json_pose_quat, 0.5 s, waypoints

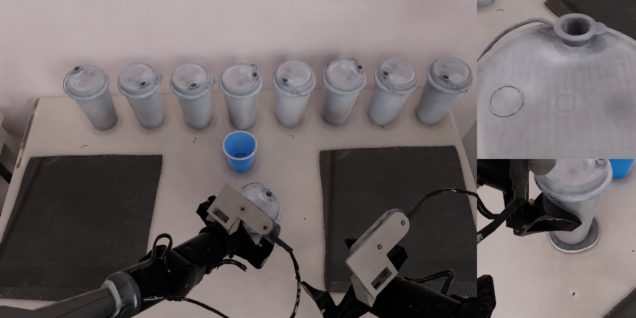R 195 -133 205, 57 51 -64, 67 -75 -1, 93. L 314 -19 103, 56 -53 -63, -68 -73 0, 93. Camera -2 -14 848, 52 2 -86, -1 -100 -3
{"right": {"position": [0.195, -0.133, 0.205], "rotation": [0.153, -0.847, -0.322, -0.394], "gripper": 0.093}, "left": {"position": [0.314, -0.019, 0.103], "rotation": [0.159, 0.840, -0.332, 0.399], "gripper": 0.093}}

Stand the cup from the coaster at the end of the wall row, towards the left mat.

{"right": {"gripper": 0.094}, "left": {"position": [0.314, -0.020, 0.104], "rotation": [0.160, 0.839, -0.332, 0.399], "gripper": 0.078}}
